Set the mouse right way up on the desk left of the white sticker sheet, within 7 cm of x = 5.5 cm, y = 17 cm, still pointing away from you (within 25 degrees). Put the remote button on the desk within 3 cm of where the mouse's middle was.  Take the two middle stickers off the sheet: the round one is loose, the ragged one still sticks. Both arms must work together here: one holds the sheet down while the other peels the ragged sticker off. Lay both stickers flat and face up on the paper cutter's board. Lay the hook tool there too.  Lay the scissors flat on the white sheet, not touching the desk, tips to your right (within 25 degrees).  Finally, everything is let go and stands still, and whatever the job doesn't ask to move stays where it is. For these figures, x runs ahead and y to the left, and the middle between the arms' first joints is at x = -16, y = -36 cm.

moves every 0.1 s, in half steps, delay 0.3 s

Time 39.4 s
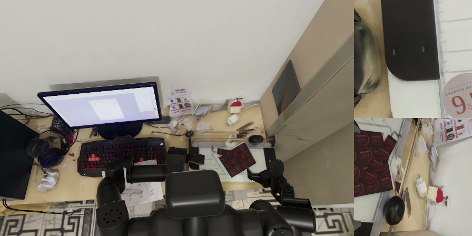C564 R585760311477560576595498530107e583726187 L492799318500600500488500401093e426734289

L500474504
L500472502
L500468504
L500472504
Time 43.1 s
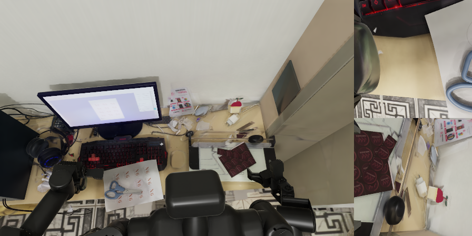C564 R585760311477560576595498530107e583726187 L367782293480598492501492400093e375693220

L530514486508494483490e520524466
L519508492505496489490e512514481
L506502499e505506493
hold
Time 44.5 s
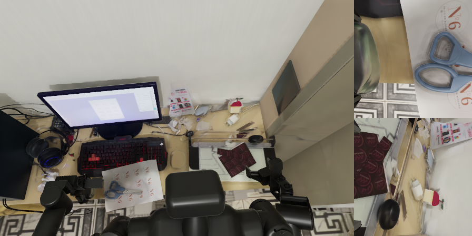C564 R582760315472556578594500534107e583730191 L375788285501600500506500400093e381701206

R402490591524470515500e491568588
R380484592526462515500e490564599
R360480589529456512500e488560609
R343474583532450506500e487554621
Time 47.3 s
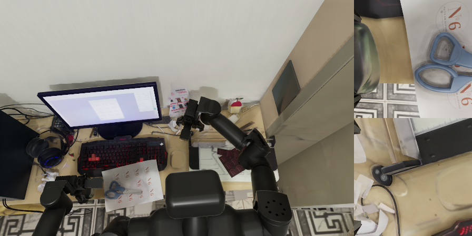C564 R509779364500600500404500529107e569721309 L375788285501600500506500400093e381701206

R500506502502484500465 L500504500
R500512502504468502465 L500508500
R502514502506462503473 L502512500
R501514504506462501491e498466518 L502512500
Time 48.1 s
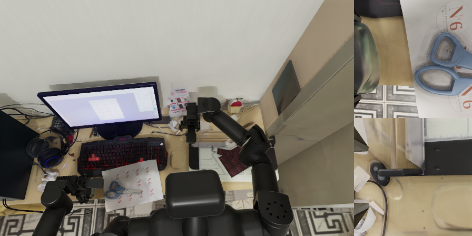C564 R508782364496600504400496499073e568717312 L375790285501600501506501400093e381701207

R500512502506464501500 L500512500
R502512502506464501500 L500512498
R500518502504478500500 L502514498
R500522502 L500516498
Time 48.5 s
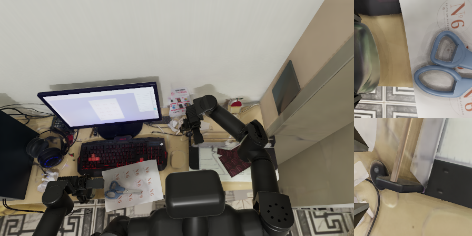C564 R509786365494600507404496472073e565712314 L375792285501600501506501400093e381701208

R500526498 L500516498
R499528496 L500516498
R498524498 L500514500
R498520498 L500512500
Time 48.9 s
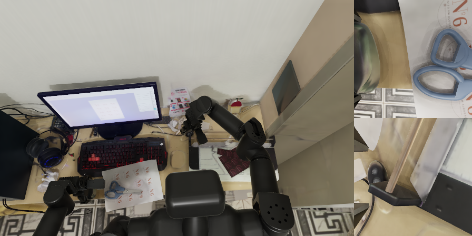C564 R509789365492599509409496460073e563710315 L375795285501600501506501400093e380701209

R500516498 L500512498
R500518498 L502512498
R500512498498500500470e498494504 L502508498498502502514
R499504496498500500470e500492504 L500502500500502502512
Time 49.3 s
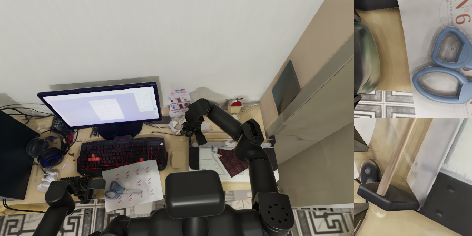C564 R509794365492599509409496460073e562711315 L375797285501600501506501400093e380701210

R502498502502500498479 L500500498500502500509
R500500502502500500487
R500502498500500500487
R500502498498500500487
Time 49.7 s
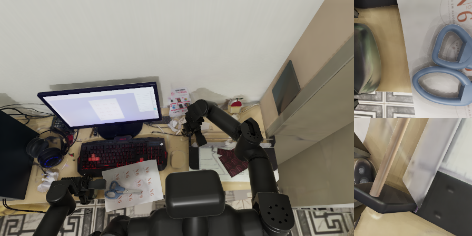C564 R509795365492599508409496460056e561710315 L375798286500600501506501400103e380701211

hold
R500490502 L500490500
R500482504 L500476500
R499478506 L502470502
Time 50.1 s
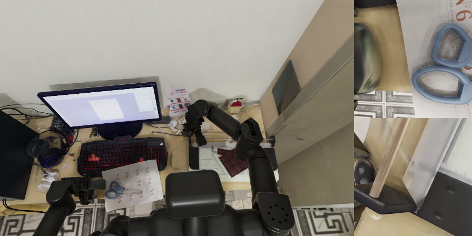C564 R509796365492599508408496460056e562710315 L375798285501600501505501400104e380701210

R499478508 L502470500
R499474510 L502470500500500500467
R499472510 L500470502500500500467
R497470512 L502470502502500500475
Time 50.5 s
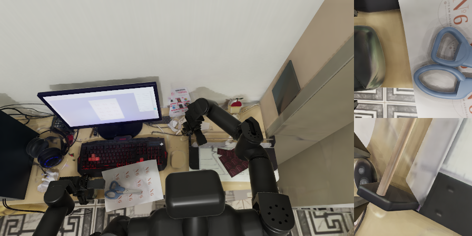C564 R509793365493599508409496460056e562709315 L375794285501600500505500400104e380701209

R497482508 L502482500502500500493
R498490504 L500494500
hold
hold
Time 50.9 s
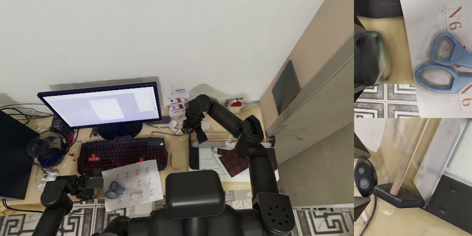C564 R509788367493599508409496460056e561707316 L375788285501600500506500400072e381701206

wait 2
R498500502e502500500
R489498505504502502490e502502500
R479496507508504503490e506502499
R469496506507504505490e506502499
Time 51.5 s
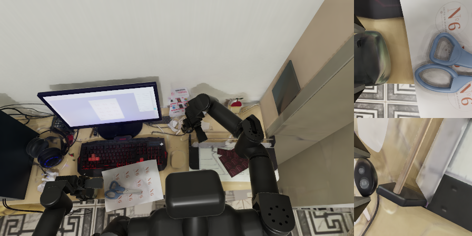C564 R509787367492599508409496460056e561706316 L375788285501600501506501400071e381701206

R465498506510504503490e504502499
R457494505513508506490e506502499
R452492500513508508490e510504499
R452494496511510507490e508504499
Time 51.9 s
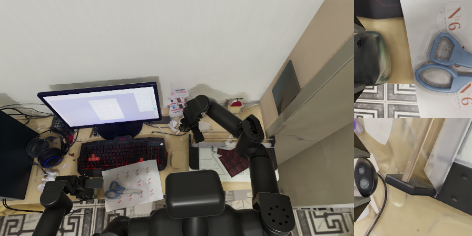C564 R504786369490599513407496463056e562707316 L375788285501600501506501400071e381701206

R447494489509512509490e506504499
R450496480509512509490e508504499
R455496472507514509490e512504498
R461498461503516506490e510504497
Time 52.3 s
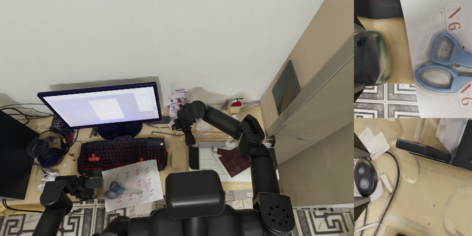C564 R493784369485596523405493470056e564707316 L375788285501600501506501400071e381701206

R465500453501518506490e510502499
R472504446497518506490e512502498
R483508439496520503490e512504498
R490512434494520503490e512504498
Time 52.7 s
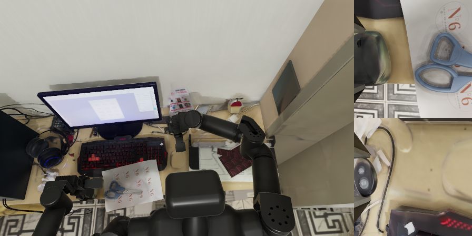C564 R484783363483594529402488482056e566708315 L375788285500600501506501400071e381701206

R499516427490520501490e512504498
R509516427488520497490e512502498
R516518423488520497490e510502497
R522518424487518494490e512502498
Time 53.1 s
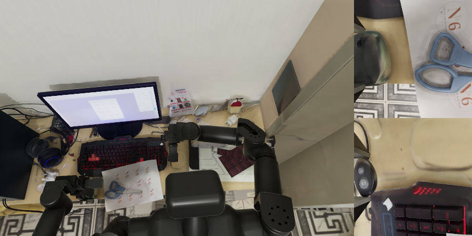C564 R481784351484595528401484498056e568709315 L375788285500600501506501400071e381701206

R527518427487518492490e510502497
R528516435489516495490e510502497
R530514437489514493490e510502497
R529512447489512493490e506502499
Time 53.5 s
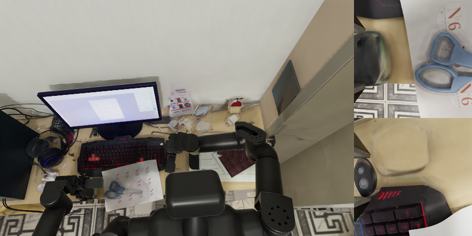C564 R484787336491597521402488515056e570709315 L375788285500600501506501400071e381701206

R522510456491510495490e504500499
R520508470495508495490e504500499
R512504483e502500500
R505502493e500500500
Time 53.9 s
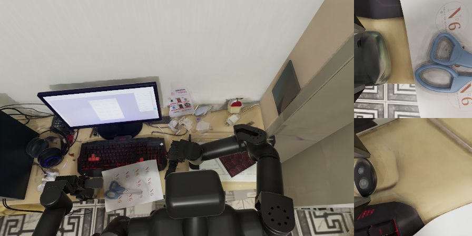C564 R489789324497599513404494526056e572710314 L375788285500600501506501400071e381701206

hold
hold
hold
hold
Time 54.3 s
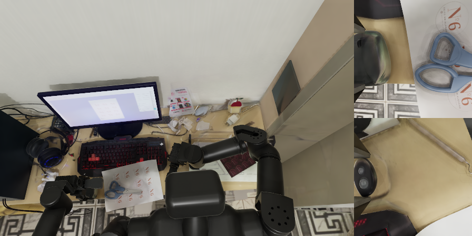C564 R491790321499599512404496528056e573710314 L375788285500600501506501400071e381701206

hold
R500508500
R500514500
R500518500
R500520498
R500520498
R500518498
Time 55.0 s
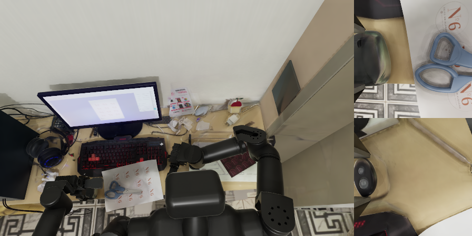C564 R492792321499599512404496528056e573710314 L375788285500600501506501400071e381701206

R500510500498500498514
R498504500498500498513
R498502500500500500510
hold
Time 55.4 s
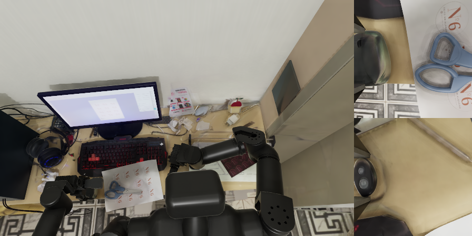C564 R492795321499599512404496528057e572712313 L375788285500600501506501400071e381701206

hold
hold
hold
R500488500
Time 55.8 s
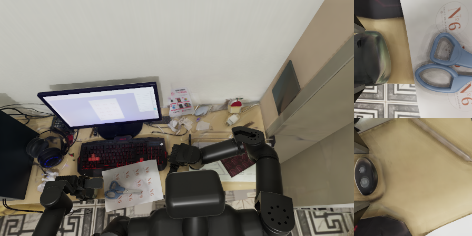C564 R492795321500599511404497528067e572711314 L375788285500600501506501400071e381701206

R500476500
R498468502
R498474504
R492476503500500500482
R488474502500500500482e496502500
R482470502502500502487e494502499
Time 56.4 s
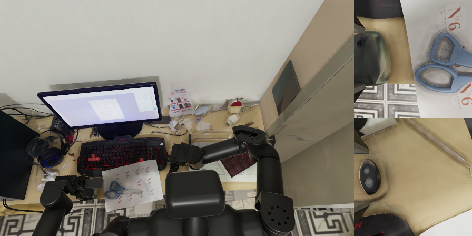C564 R492791320500599511404497528067e572710314 L375788285500600501506501400071e381701206

R480474496
R484476496
R490484501
R494494501
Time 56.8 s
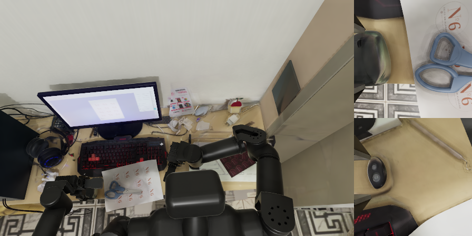C564 R490787321500599512404497529050e572710314 L375788285500600501506501400071e381701206

hold
hold
hold
hold
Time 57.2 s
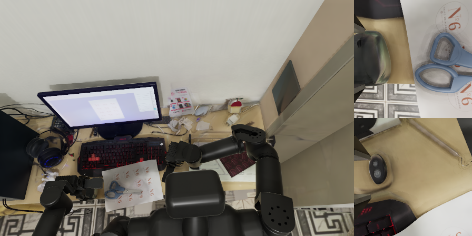C564 R488784320499599512404496528050e571710314 L375788285500600501506501400071e381701206

R491500493495502505500e500506498
R466502468486512518500e501526488
R437506438472524533500e505556474
R416504415460534543500e507580459
R412496414454548549500e511594443
R421490426450558548500e515600427
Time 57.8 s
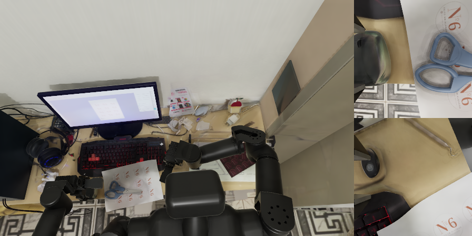C564 R483784317491599505407489535050e571713313 L375788285500600501506501400071e381701206

R441492442450562542500e519598416
R465502459452564532500e519588410
R486512470455562523500e519576410
R503518478462554513500e517560415
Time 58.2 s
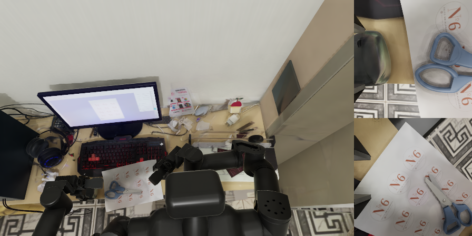C564 R466783302455588485433478570050e573730301 L375788285500600501506501400071e381701206

R512520483471540506500e515542431
R511514489481524504500e509524457
R507506495492508501500e506510481
hold
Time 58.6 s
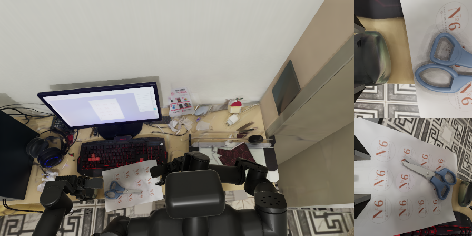C564 R463785297437576485470494595050e576744286 L375788285500600501506501400071e381701206

hold
hold
hold
L503496506500508502500e495494507
